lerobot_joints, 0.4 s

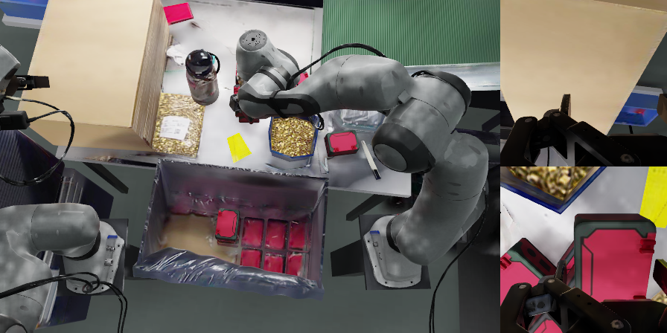R joints 41 24 6 -112 -3 134 16, 427 -30 121, -1 0 -100, -55 83 0, 88. L joints 2 -63 9 -160 5 126 6, 353 533 401, 48 0 -88, -1 100 -1, 88. Camera -150 1 1292, 30 -2 -96, -2 -100 1
{"right_j1.pos": 40.7, "right_j2.pos": 23.6, "right_j3.pos": 5.8, "right_j4.pos": -111.6, "right_j5.pos": -3.1, "right_j6.pos": 134.3, "right_j7.pos": 15.8, "right_grip.pos": 100, "left_j1.pos": 2.0, "left_j2.pos": -62.7, "left_j3.pos": 8.7, "left_j4.pos": -160.4, "left_j5.pos": 4.6, "left_j6.pos": 126.3, "left_j7.pos": 6.3, "left_grip.pos": 100}

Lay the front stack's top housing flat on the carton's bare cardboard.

{"right_j1.pos": 40.8, "right_j2.pos": 24.2, "right_j3.pos": 5.7, "right_j4.pos": -111.9, "right_j5.pos": -3.3, "right_j6.pos": 135.4, "right_j7.pos": 16.1, "right_grip.pos": 100, "left_j1.pos": 2.0, "left_j2.pos": -62.7, "left_j3.pos": 8.7, "left_j4.pos": -160.4, "left_j5.pos": 4.6, "left_j6.pos": 126.3, "left_j7.pos": 6.3, "left_grip.pos": 100}
